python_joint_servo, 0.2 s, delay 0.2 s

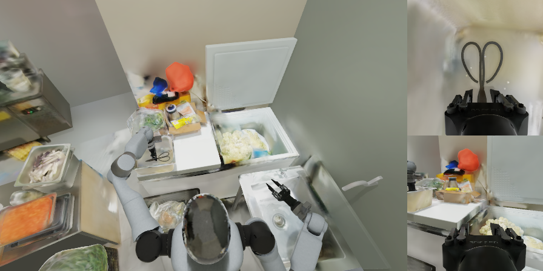R joints -111 67 93 115 40 -15 -69, 299 -423 159, 87 47 -16, 47 -88 -1, 45. L joints 143 60 -68 -50 -47 18 67, 628 337 16, 1 0 -100, -98 -19 -1, 38. Camera -106 7 1183, 62 -4 -78, -8 -100 -1
right.servo_j([-1.932, 1.176, 1.618, 2.006, 0.705, -0.263, -1.197])
right.gripper.move(0.045)
left.servo_j([2.487, 1.043, -1.191, -0.876, -0.825, 0.312, 1.177])
left.gripper.move(0.038)

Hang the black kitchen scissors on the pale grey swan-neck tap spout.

right.gripper.move(0.044)
left.servo_j([2.493, 1.049, -1.191, -0.866, -0.827, 0.312, 1.186])
left.gripper.move(0.000)
